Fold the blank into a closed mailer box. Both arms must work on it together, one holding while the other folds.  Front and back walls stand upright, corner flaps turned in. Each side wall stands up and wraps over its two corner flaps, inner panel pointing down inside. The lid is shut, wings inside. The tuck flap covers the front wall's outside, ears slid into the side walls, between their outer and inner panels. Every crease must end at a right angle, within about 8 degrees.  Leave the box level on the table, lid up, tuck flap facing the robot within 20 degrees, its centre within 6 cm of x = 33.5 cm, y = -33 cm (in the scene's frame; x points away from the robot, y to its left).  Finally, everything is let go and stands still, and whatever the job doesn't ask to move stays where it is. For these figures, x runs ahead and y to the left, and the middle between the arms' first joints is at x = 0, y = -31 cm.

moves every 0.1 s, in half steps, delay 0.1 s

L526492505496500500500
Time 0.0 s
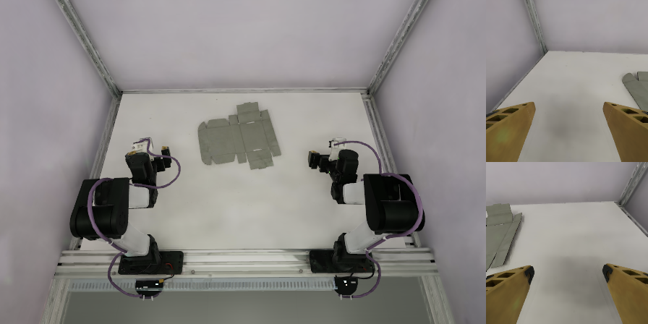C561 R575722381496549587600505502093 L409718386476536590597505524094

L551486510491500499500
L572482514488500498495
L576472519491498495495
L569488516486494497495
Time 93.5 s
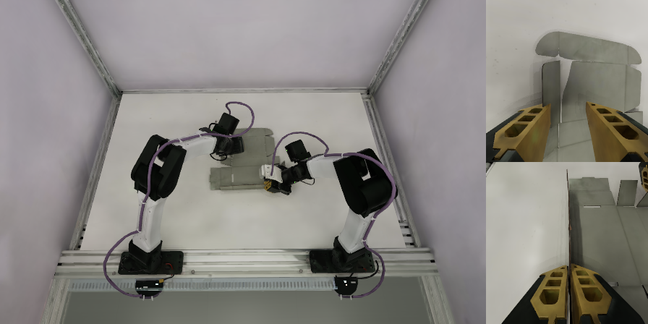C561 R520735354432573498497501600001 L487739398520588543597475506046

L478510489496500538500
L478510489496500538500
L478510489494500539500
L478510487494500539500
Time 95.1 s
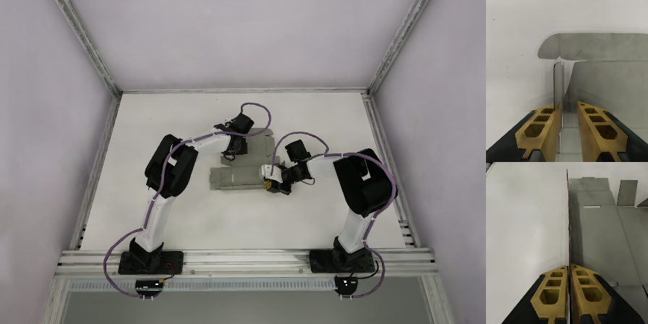C561 R520735354432573497497501600001 L487740399499590544600499506022

L482504492497498508500
L482504492497500508500
L482504492497500508500
L482504492497498508500
L482504492497500508500
L482504492497500508500
L482504492497500508500
L482504492497498508500
L482504492497500508500
L482504492497500508500
L484504491497500508500
L484504491496498506500
L484504491496498506500
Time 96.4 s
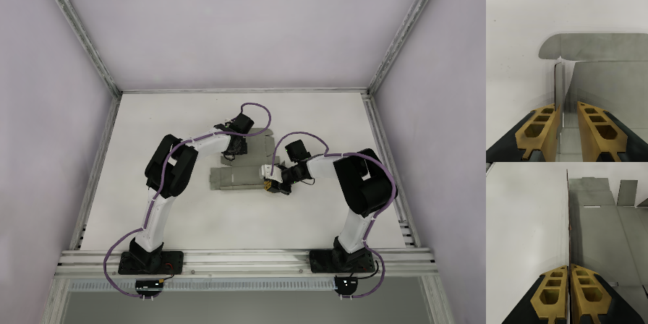C561 R520735354432573497497501600001 L487740399498590544600499505022

L484504491496498506500
L484504491496498506500
L484504491496498506500
L486504493496498506500
L490502496
L495500498
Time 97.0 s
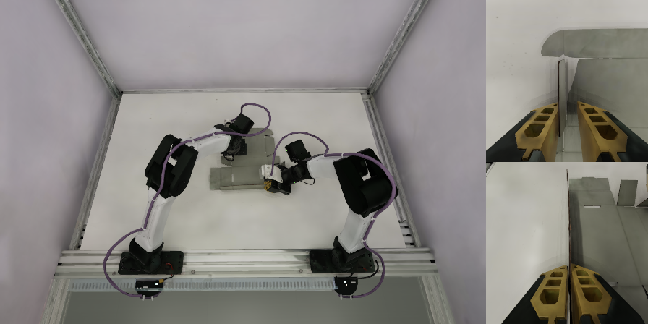C561 R520735354432573497497501600001 L486741398496591542600502506022

hold
hold
hold
hold
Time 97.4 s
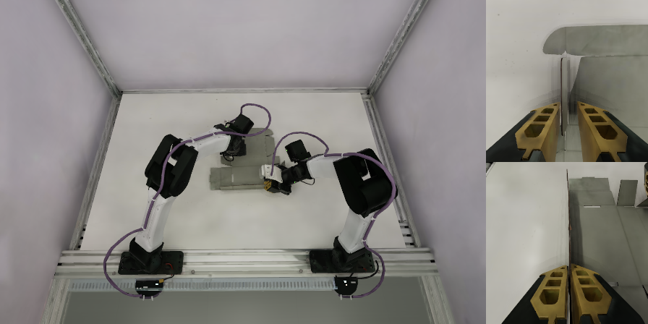C561 R520735354432573497497501600001 L485741397495591542600503506022

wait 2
R503508503496500500515 L505500507504500499477
R507518506492500497515 L507500508505500496477
R505516513493500499526 L504502505503500497493
R503506523497500503516 L500504500500500500500
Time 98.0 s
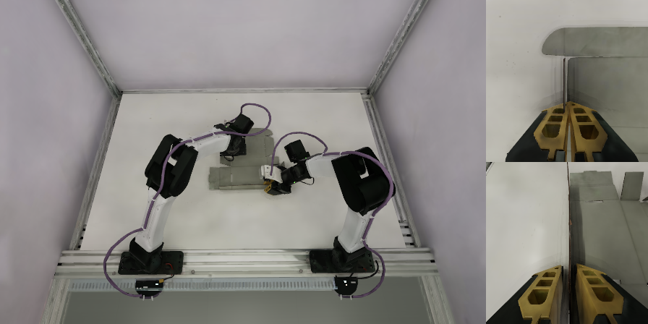C561 R520737355433574495497504600018 L485740397495591542600503506001

R503506525499500503523 L502504499
R503508525501498504516 L502504499
R502510521504498500509 L501504502
R500512517508500499500 L501504502
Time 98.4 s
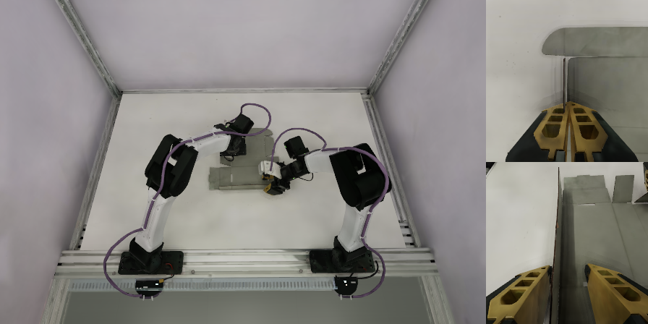C561 R519736358431572495497505600044 L485740397495591542600503506001

R503506507507500497500 L501504502
R504500505507500497500 L501504502
R504502505507500497500 L503476503511500496500
R504502505507500497500 L507448506520500492500
R504502505507500497500 L506446504525500492500
R504502505507500497500 L505444502527500493500
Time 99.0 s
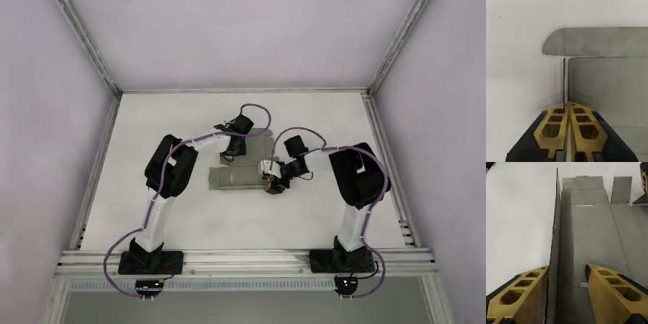C561 R519736359431572495497505600045 L485740397495590543600502506001

R505502507507500497500 L504444500528500495500
R505502507507500497500 L504444499529500497500
R505502507507500497500 L496450484516500502500
R504502505507500497500 L486460469504500505500
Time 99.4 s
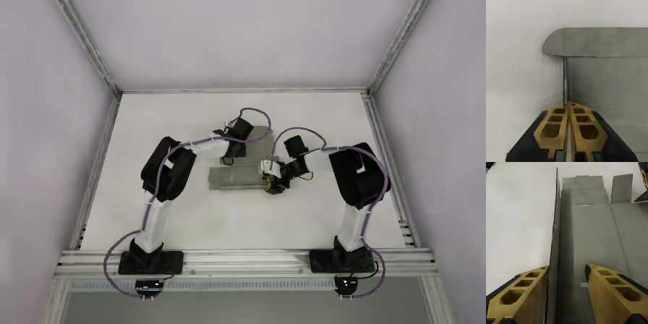C561 R519736359431572495497505600045 L485738397495586551600502506001

R504502505507500497500 L487458467
R504502505506500498500 L489458466501498502500
R502492499511500500485 L496470480503500501500
R499484492516500502485 L503482490504502499500
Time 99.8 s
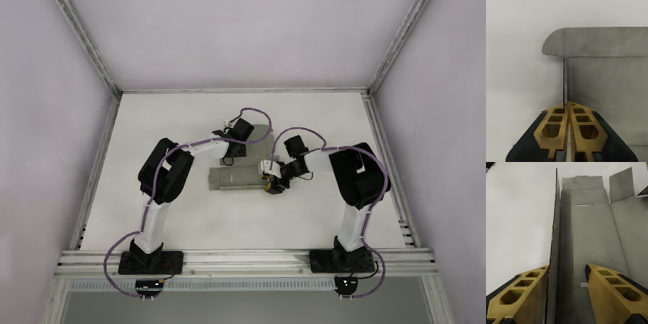C561 R519736359431572495497504600042 L485735396494585553600503507001

R500486483515500500477 L503486492
R500490483513502499485 L503486492
R497490486511502500477 L503486492
R495492487509502501484 L503486492
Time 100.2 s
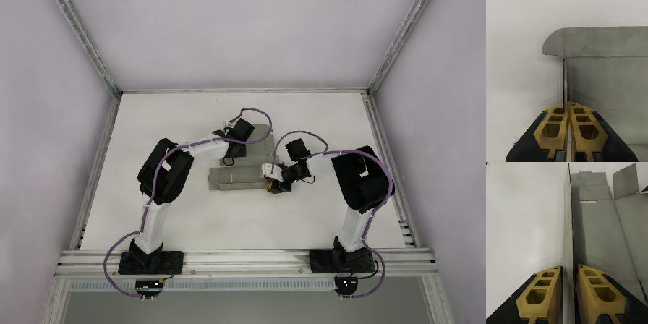C561 R521737356432574497498502600011 L484735396493584553600503507001

R497494493504500500495 L504488490
R499500496498500501500 L504488490
R499498496 L506496483487502494500
R497498499 L507506476470502490500
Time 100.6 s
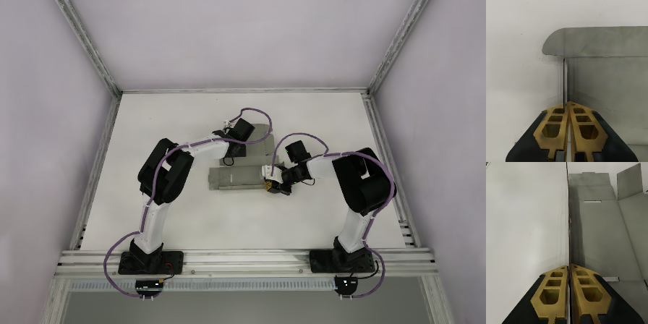C561 R520737355432574498498501600001 L484735396493584554600504507001

L508500471462502491500
R497498499 L510504461456504492500
R497498499 L510508451455502490500
R497498499 L509510442455502490500
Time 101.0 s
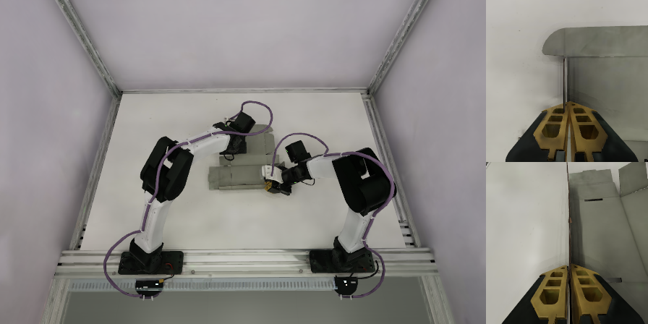C561 R520737355432574498498501600001 L485733396493589544600505507001

R497498499 L508514443461500490500
L506516444462500491500
L506518444463500493500
L506516446463500493500
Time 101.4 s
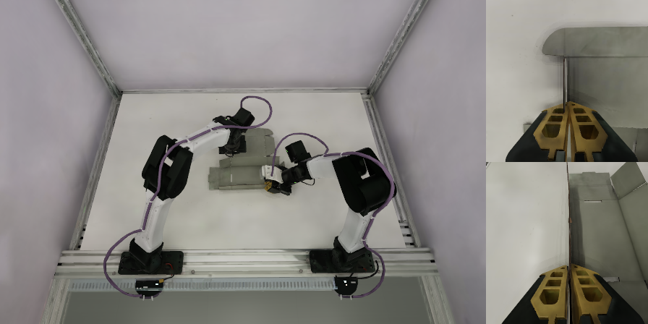C561 R520737355432574498498501600001 L485733393494594534600504506001

L508516450467500492500
L506512455476500494500
L505506459483500496500
L504506462486500497500
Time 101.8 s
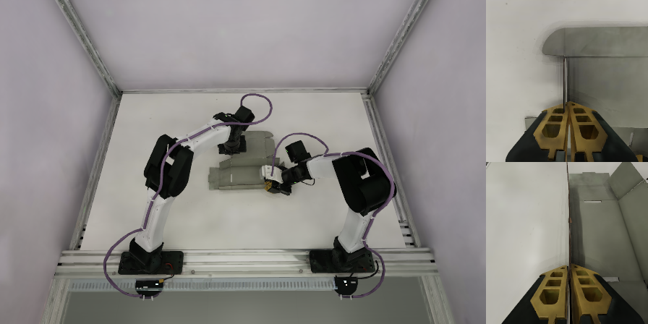C561 R520737355432574498498501600001 L485733391495596528600504506001

L504506462486500497500
L504506462486500497500
L504506462486500497500
L504506462486500497500
L504508462486500497500
L505508464486500497500
L504508466486500497500
L503508471488500496500
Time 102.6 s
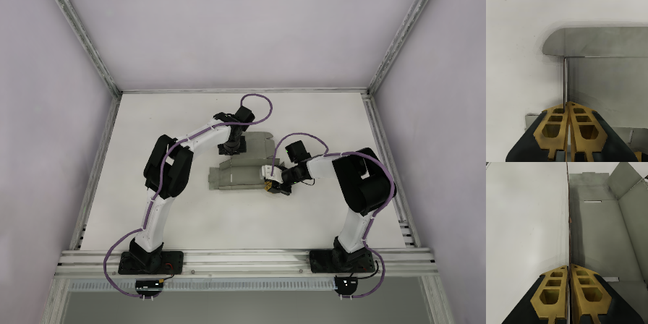C561 R520737355432574498498501600001 L485733390495596526600504506001

L503508475490500497500
L504510479492500497500
L503510481493500499500
L504510483495500498500
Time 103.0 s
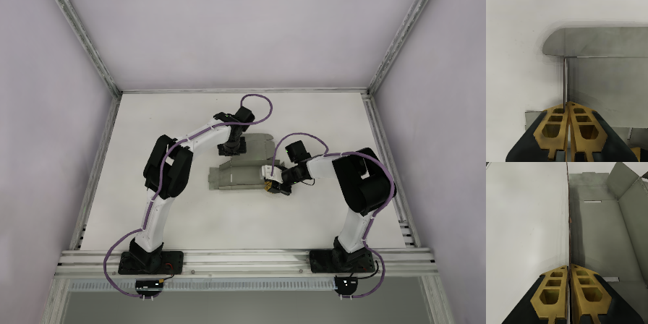C561 R520737354432574497498502600001 L485733388495597524600504506001

L502510484495500498500
L503508486495500498500
L504510488
L504510488
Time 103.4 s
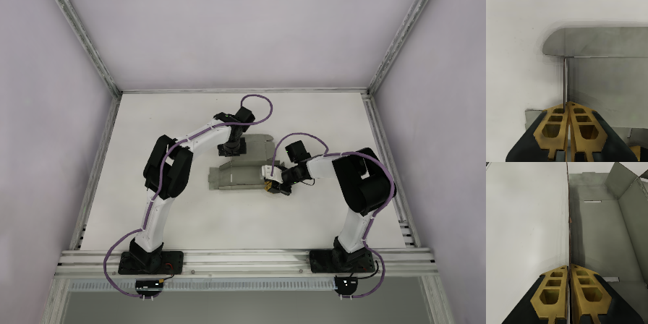C561 R520737354432574497498502600001 L485733388495597523600504506001

L503508490
L503508492
L502508495
L503508497
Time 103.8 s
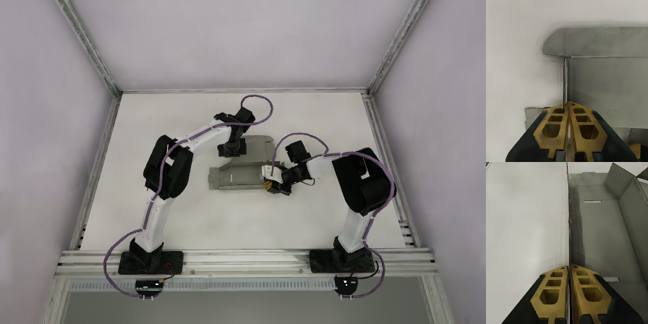C561 R520737354432574497498502600001 L485733386495597522600504506001

L504508499
L503506501
L503506503
L502506506
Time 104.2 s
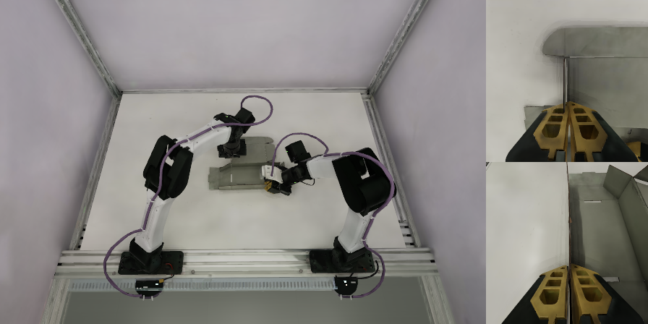C561 R520737354432574497498502600001 L485733385495598521600504506001

L502504506
L502504506
L502504506
L502504506
L502504506
L499506509
L498506512500500500500
L499504513
L498504516
L500500517
L502498516504500499500
L502498516
L502498516
L502498516
L502498516
L502498516
L502498516
L502498516
L501498514
L503498512
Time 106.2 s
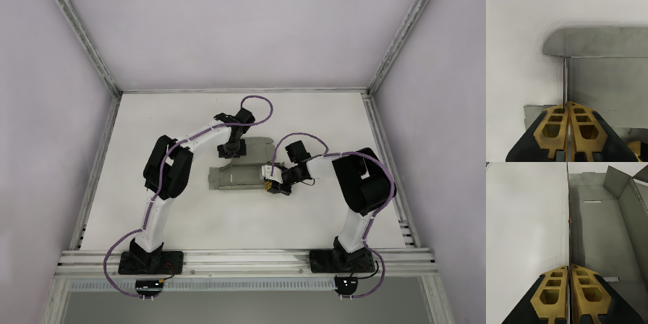C561 R520737354432574497498502600001 L485733385495598520600504506001

L504498511
L504498511
L504498511
L504498511
L504500511
L504498509
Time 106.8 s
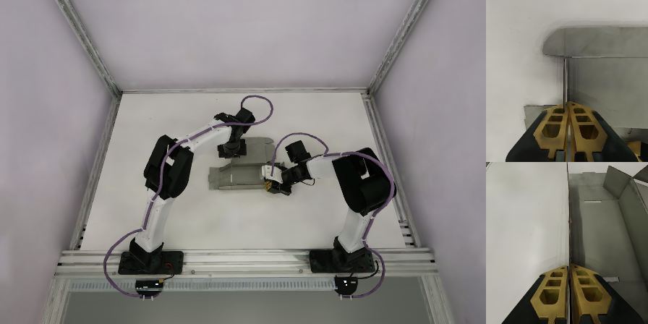C561 R520737354432574497498502600001 L485733385495598520600504506001

L504498509
L504498509
L504498509
L506498509
L506498509
L506498509
L504498509
L506498509
L506498509
L506498509
L504498509
L506498509
L506498509
L506498509
L504498509
L504498509
L505498507
L505498507
L505500507
L503498507
L505498507
L503498507
L505498507
L503498507
L505498507
L503498507
L505498507
L505498507
L505498507
L503498507
L503498507
L503498507
L505498507
L505500507
L505498507
L505498507
L505498507
L503498507
L503498507
L505498507
L504500509
L503500514502502499500
L502500516
L502500516
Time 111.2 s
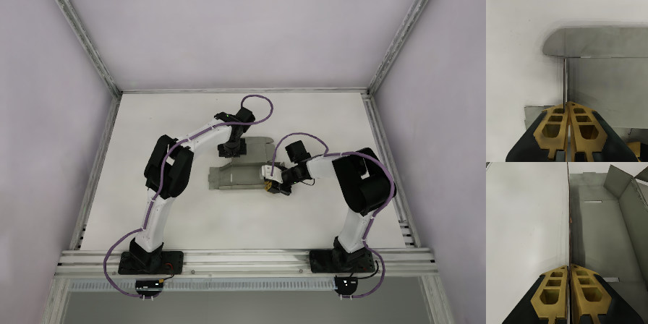C561 R520737354432574497498502600001 L485733387495598520600504505001

L501500508
L500500500500500500500
L499500496
L500500494
